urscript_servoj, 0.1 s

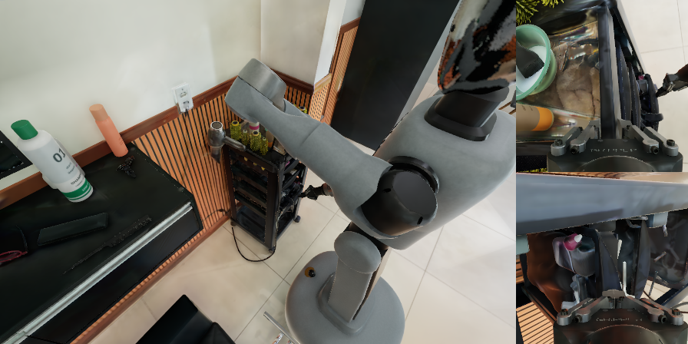R joints -68 70 6 46 113 -16 -8, 419 -238 -369, 68 30 -66, -68 -5 -73, 0. L joints 141 85 -77 -99 -92 29 -11, 458 -130 26, 33 -35 -88, -94 -2 -35, 23. Camera 7 566 785, 46 -50 -74, -73 -68 1
servoj([-1.1874, 1.2200, 0.1076, 0.8084, 1.9791, -0.2816, -0.1330]) # right
rq_move(255) # right
servoj([2.4665, 1.4776, -1.3448, -1.7235, -1.6043, 0.5018, -0.1953]) # left
rq_move(197) # left

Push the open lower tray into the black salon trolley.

servoj([-1.1465, 1.2336, 0.1057, 0.7603, 1.9738, -0.2932, -0.1381]) # right
servoj([2.4698, 1.4771, -1.3400, -1.7246, -1.6050, 0.5041, -0.1931]) # left
rq_move(203) # left
